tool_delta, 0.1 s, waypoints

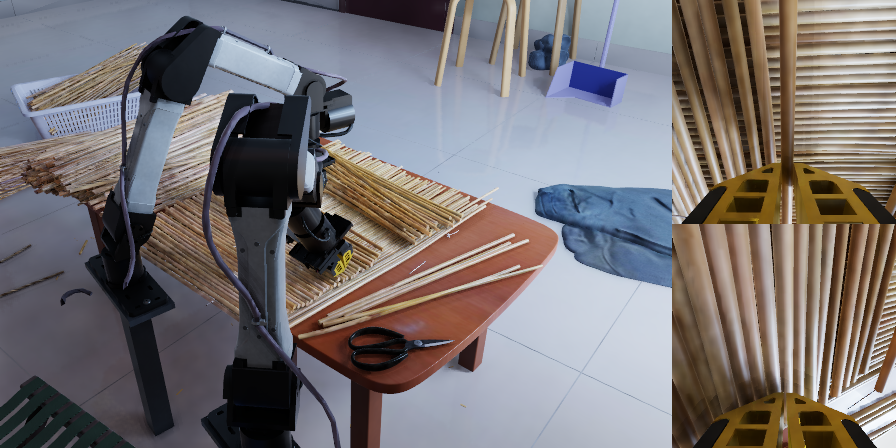R 3 643 883, 38 86 34, 62 -51 60, 0. L -63 629 1086, -1 100 0, 73 1 68, 5. Camera 671, 0 53 85, 100 0 0

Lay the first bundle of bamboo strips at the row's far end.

R503487505505501498500 L500499502499498496495
